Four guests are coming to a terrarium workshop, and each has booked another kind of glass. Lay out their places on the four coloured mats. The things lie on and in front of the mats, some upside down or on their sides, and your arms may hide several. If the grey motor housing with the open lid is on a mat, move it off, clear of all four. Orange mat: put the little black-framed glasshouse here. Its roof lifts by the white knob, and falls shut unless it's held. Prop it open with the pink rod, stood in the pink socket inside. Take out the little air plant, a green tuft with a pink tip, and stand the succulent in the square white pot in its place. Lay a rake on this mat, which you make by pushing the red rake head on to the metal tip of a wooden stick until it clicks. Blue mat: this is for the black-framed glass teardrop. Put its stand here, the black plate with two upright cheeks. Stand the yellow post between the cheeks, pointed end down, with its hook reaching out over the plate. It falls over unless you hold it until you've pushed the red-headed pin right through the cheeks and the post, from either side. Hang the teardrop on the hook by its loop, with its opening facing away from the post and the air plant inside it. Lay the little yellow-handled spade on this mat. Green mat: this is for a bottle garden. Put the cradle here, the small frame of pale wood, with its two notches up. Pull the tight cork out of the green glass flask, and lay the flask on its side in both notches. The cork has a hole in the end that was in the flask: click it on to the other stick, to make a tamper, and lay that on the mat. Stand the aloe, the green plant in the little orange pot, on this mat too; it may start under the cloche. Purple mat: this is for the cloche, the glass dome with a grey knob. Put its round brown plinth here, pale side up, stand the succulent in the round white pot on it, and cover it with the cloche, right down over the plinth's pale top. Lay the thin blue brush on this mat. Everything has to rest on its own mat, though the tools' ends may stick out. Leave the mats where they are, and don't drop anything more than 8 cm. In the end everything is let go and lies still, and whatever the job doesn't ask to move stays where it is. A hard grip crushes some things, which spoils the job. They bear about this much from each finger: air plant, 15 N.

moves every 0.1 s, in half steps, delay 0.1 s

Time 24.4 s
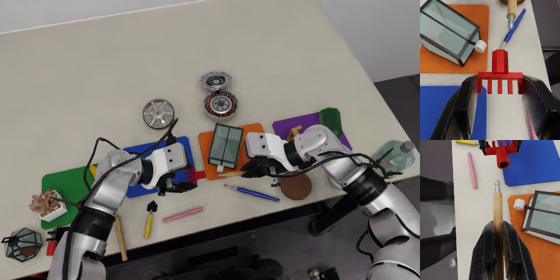C562 R518656313424564492490501600009e580627280 L494657312577563512516499401042e453625259

R505500507 L513498499498516502490
R505500507 L508498502500512502490
R505500507 L507500504500506502490
R503498505 L507500504
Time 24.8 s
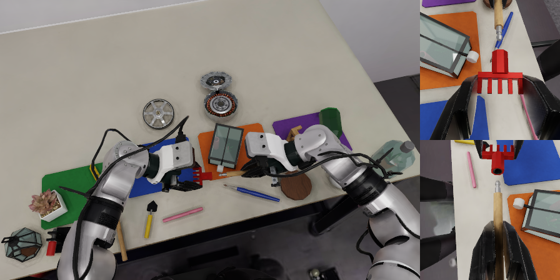C562 R518657314424564493491501600009e580627280 L497657311577564506508499400042e456624262

R502498502 L511498505
L513498505
L509498506
L503498505
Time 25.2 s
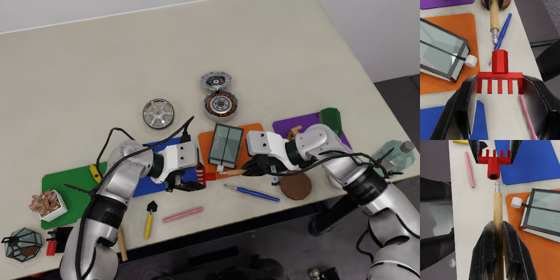C562 R518656314424564493492501600009e580627280 L499657311577564505508498400042e456624263

L499498506
L499496506
L497496505
L497498505
L497500503
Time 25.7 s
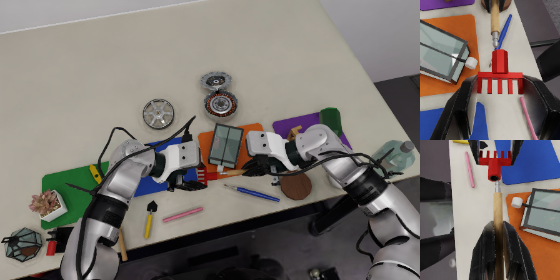C562 R518656314424564493492501600009e580627280 L499657312577564505508499400042e456624263

L497500503
hold
hold
hold
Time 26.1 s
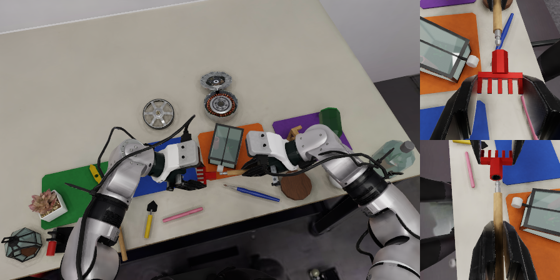C562 R518656314424564493492501600009e580627280 L498657312576564506509499400042e456624263

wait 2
L504496501500498502490
L506492501499496504490
L506494499
hold
